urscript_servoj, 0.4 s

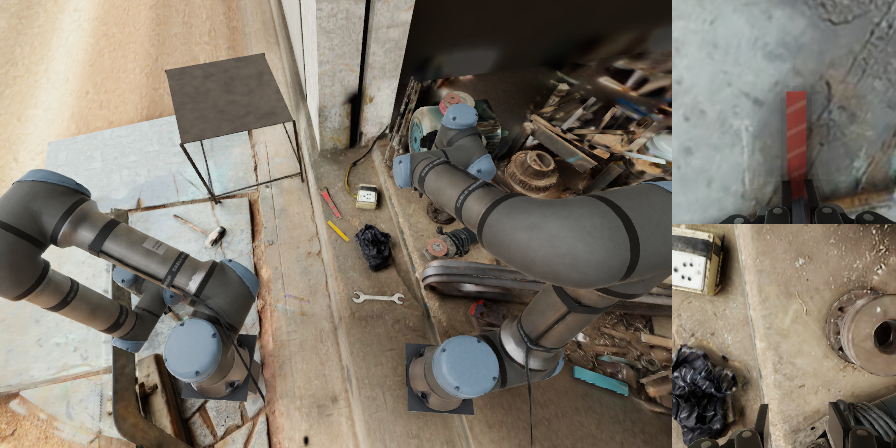R joints -75 -101 -114 -54 90 8, 518 -277 190, 0 0 -100, 12 -99 0, 45. L joints -16 -153 -134 17 90 124, 230 595 -181, 0 0 -100, -77 -64 0, 12. Camera -121 -10 1073, 50 1 -87, 5 -100 2
servoj([-1.3016, -1.7678, -1.9977, -0.9511, 1.5740, 0.1402]) # right
rq_move(125) # right
servoj([-0.2775, -2.6690, -2.3316, 0.2911, 1.5694, 2.1647]) # left
rq_move(220) # left

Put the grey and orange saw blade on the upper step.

rq_move(126) # right
servoj([-0.2774, -2.5835, -2.3664, 0.2423, 1.5695, 2.1631]) # left
rq_move(255) # left
